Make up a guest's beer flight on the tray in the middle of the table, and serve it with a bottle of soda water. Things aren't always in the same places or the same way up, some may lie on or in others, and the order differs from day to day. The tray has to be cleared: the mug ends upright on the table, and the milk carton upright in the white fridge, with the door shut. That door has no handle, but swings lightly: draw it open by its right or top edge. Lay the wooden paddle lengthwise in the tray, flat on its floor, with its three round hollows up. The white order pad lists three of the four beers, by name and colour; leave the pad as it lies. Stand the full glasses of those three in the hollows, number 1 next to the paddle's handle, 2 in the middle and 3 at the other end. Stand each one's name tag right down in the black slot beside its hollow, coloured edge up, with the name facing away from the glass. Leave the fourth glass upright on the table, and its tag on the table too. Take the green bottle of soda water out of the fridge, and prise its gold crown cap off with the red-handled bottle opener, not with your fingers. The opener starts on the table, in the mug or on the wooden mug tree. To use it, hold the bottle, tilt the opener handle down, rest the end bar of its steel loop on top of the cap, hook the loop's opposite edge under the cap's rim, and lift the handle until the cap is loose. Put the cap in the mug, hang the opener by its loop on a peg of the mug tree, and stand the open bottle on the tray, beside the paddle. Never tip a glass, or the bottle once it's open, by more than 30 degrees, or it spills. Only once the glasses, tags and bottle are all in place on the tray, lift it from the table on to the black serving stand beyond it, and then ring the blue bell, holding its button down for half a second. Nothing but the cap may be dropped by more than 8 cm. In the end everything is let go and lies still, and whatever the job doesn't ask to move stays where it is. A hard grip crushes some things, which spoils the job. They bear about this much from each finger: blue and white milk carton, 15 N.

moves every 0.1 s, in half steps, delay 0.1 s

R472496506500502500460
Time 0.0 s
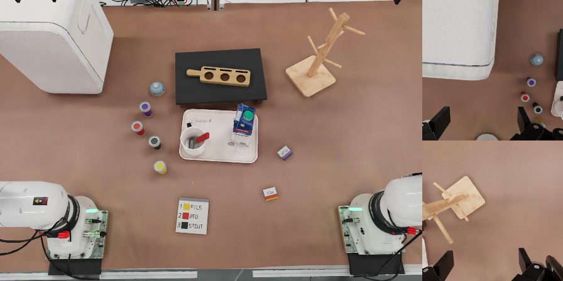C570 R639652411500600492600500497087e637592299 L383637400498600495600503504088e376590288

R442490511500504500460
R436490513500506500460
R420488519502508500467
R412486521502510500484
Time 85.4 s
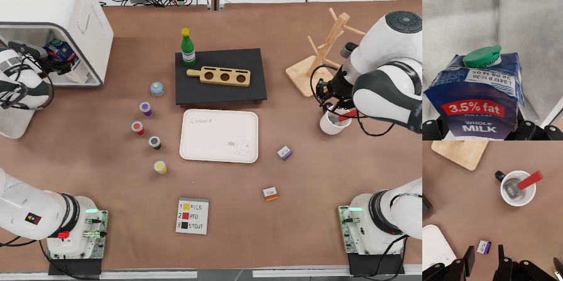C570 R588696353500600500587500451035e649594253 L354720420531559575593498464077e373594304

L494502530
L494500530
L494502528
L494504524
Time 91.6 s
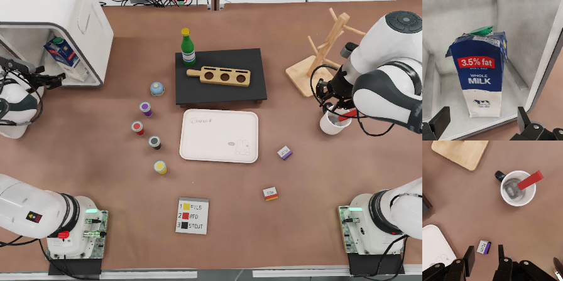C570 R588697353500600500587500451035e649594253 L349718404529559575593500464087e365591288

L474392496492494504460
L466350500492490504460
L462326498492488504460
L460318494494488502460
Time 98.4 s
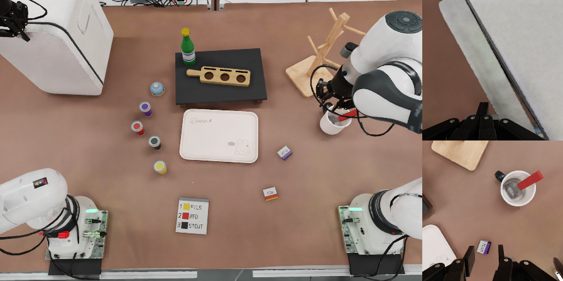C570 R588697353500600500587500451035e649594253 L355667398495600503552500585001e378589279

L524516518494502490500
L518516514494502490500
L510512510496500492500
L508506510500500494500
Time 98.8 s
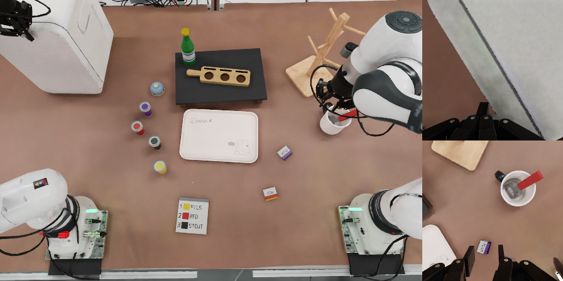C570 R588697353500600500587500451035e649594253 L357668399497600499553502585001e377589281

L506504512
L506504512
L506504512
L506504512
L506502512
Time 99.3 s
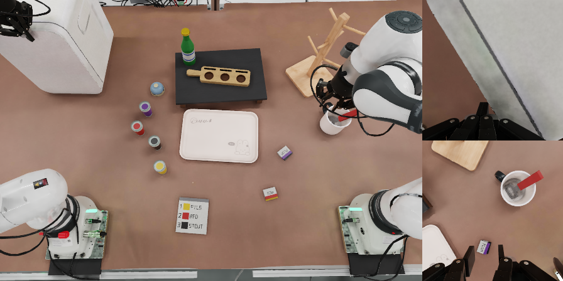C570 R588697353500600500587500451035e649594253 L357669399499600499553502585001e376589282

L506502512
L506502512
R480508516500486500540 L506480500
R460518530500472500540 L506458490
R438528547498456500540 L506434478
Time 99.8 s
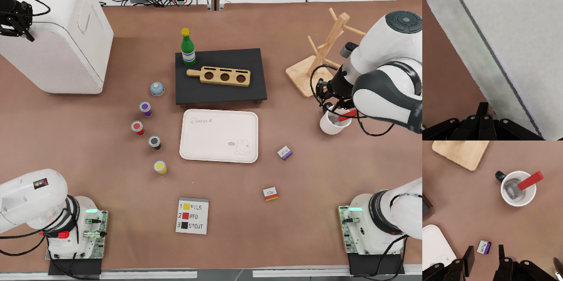C570 R588696354500600501588501453043e648593254 L357668399499600499553501585001e376589282

R419538557496448498537 L504418466
R428534551494456498524 L502430464
R425536557494456496510 L521458442502512500500
R425538559494454498500 L543488426500522500500
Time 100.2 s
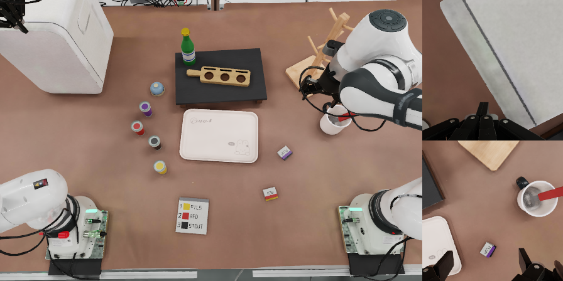C570 R579700360499600502597501474087e644591263 L359658398500600500553500585001e377589280

R434530553496460498500 L545506424498522500500
R436530551496462498500 L551528418498524502500
R438530549496462498500 L555542415500526502500
R436530549496460500500 L559552415500530502500
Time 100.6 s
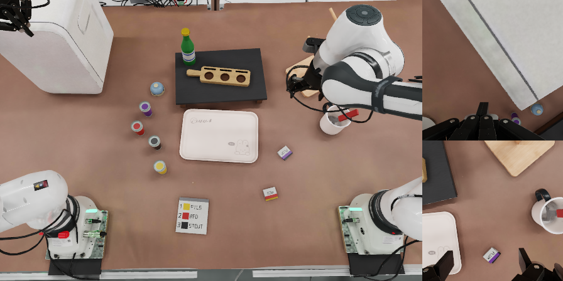C570 R571703366500600502600500492087e638589274 L367659392501600499562500579001e380589274

R448526542496470500500 L543544428502524502500
R448528544496470498500 L543546428504524504500
R446530545496466498500 L545548428504526504500
R438532549496462500500 L553554424504530502500
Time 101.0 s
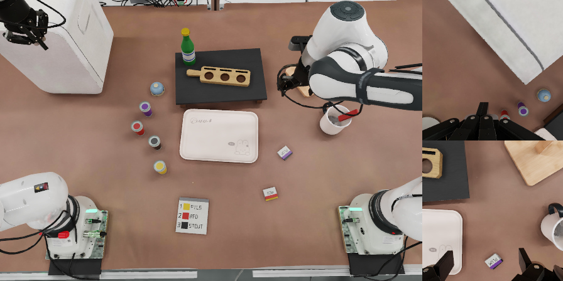C570 R566705370500600501600500505087e633589280 L375664386501600498570500572001e382589268

R448528542496470500500 L539544432504524502500
R446532543496468498500 L539546430504524504500
R444534545496466498500 L541548430504524504500
R438534549498462500500 L549554426504528504500
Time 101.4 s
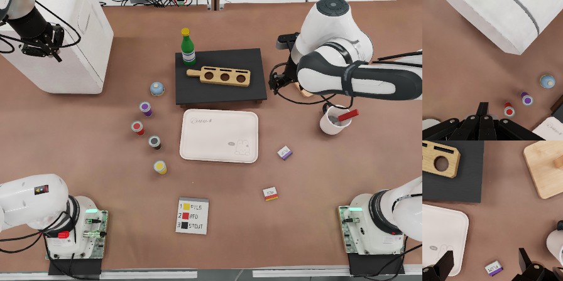C570 R559708375500600501598500522087e628590288 L385670379502600498579500561001e384590261

R448530542498470500500 L537546436506522504500
R446534543498470498500 L537548434506524504500
R444534543498466498500 L537548432506526502500
R436536547498462498500 L545554426504528502500
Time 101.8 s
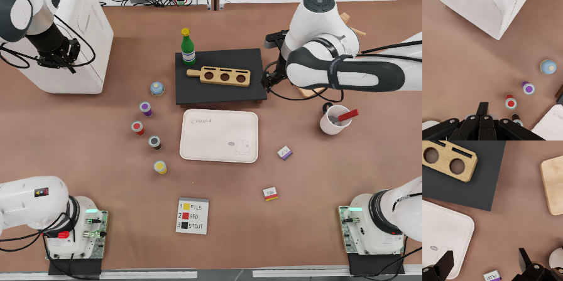C570 R554710379499600501594500534087e623592294 L393675373501600498585500553001e384591256

R446532539498470498500 L531546436504522504500
R442536541498468498500 L531548436506522504500
R440538543496464498500 L533550436506526504500
R436538545496460498500 L539554434506528502500
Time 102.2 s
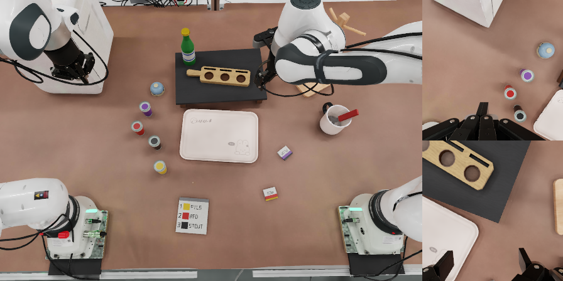C570 R548713384499600501588500547087e619595300 L401681367501600498591500542001e384593251

R428544553496454498500 L543558430506528502500
R421548557496450496500 L543558428506530504500
R434544549496460496500 L527548440506524504500
R430546551494458496500 L519544444506522504500
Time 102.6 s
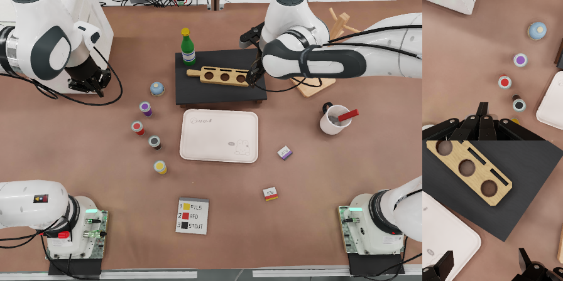C570 R538716391499600502575500566087e612600308 L413689359502600497596499528001e383594247

R426548553494452496500 L516542448506520502500
R440540543494460496500 L504534458506516502500
R434544547494458496500 L502534462506514502500
R430548551496454496500 L498532464506514504500
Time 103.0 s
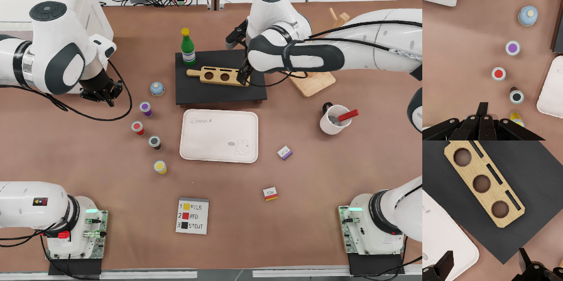C570 R530720397499600502561499579087e606606316 L419693354502600497598499520001e382594245

R442542543496462496500 L492526470506510504500
R434546547494458498500 L488522472506508504500
R434548549494456498500 L484520476506508502500
R442544543494460498500 L482516480506506502500
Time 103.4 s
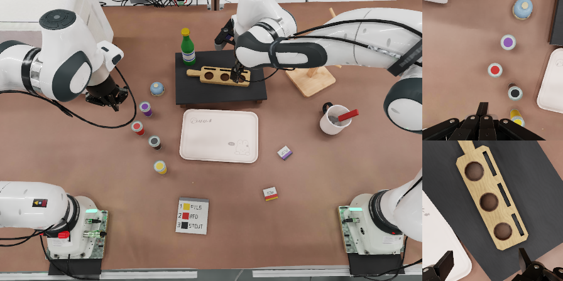C570 R522723403499600502544499590087e601613322 L421695352501600497599499516001e382595245

R442544543494464498500 L478514482506504502500
R448542540494466496500 L474512484506502502500
R452540536494470498500 L474512484506502502500
R460536528494474498500 L474512484506502502500
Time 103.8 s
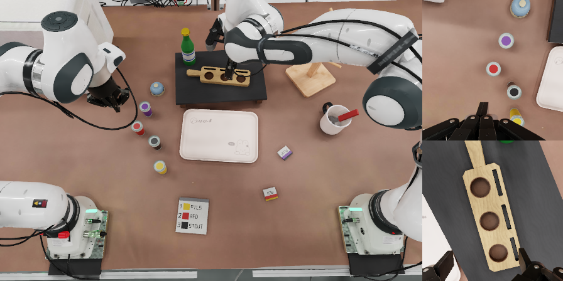C570 R516726408499600502531499595087e597620327 L422695351502600497599499515001e382595244

R466536522496478498500 L472512486506502504500
R470534518496480498500 L474510486506502504500
R472532514496482498500 L478504490506500502500
R474530512494482498500 L486500496
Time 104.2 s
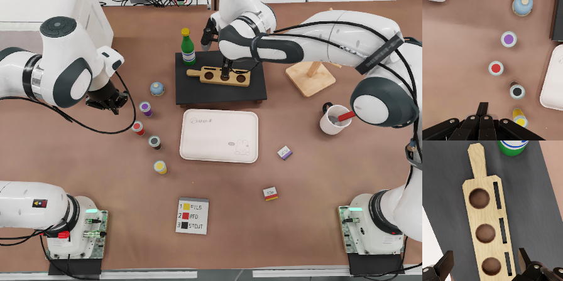C570 R511728412499600502522499598087e594627330 L420697349501600498599500514001e382596241

R476530510494484498500 L492496500
R478530510494484496500 L496496504
R476532510496484496500 L500498504
R480530506496488498500 L502500504
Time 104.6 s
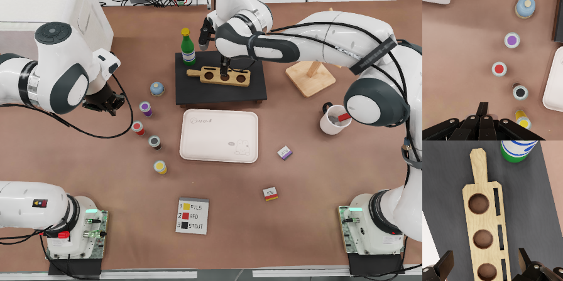C570 R510728414499600501516499599087e592630332 L418697349500600501599500514001e382597238

R482528502496490498500 L504502504
R488526498496492498500 L506502502
R490524496496492496500 L506502502
R492524494496494496500 L506502502
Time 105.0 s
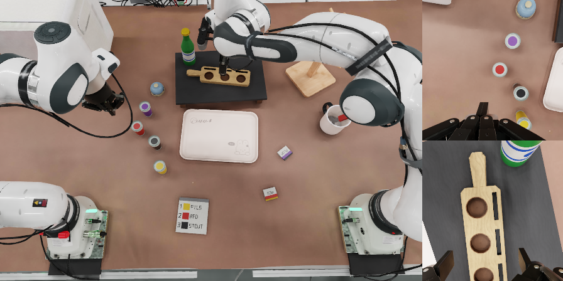C570 R508729415499600501515499599087e592632333 L418697349500600501599500514001e382598238

R492524492496494496500 L506500502
R490524496496494498500 L506500502
R492518500 L506500502
R496508502 L506500502
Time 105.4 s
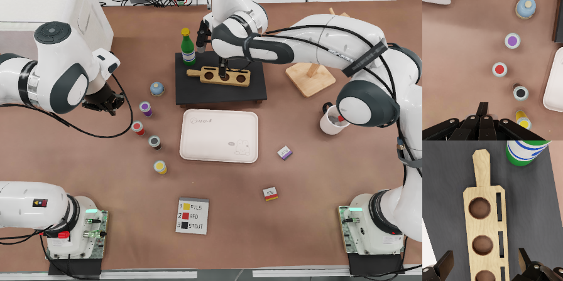C570 R507732414500600499512501599087e590635334 L418697349500600501599500514001e382597238

L504500502
R502494500
R502492498
R502494496
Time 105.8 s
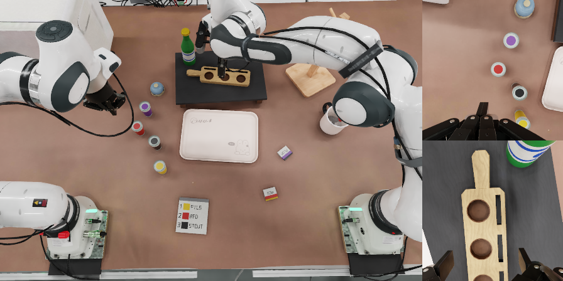C570 R507732415500600499512501599087e590636334 L419697350501600500599499514001e382597239

R504496496
R504498496
R504498496
R504498496
R504498496
R504498496
R504498496
R504498496
R504498496
R504498496
R504498498
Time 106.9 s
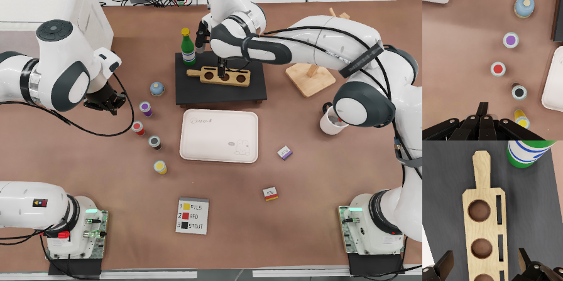C570 R507732414500600499512501599087e590636334 L419697350501600500599499514001e382597240

hold
hold
hold
R498502504
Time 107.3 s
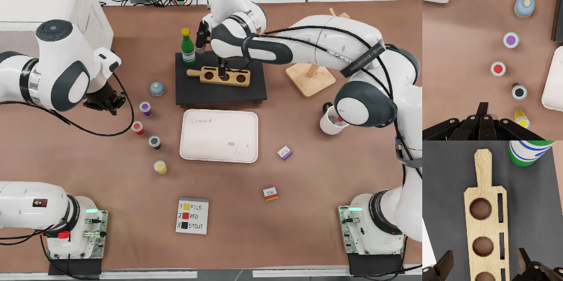C570 R508732414501600499512501599087e590635334 L419697350501600499599499514001e382597240

R498502502
R496502502
R496502502
R492524500
R488542500
R486546500
R484554502
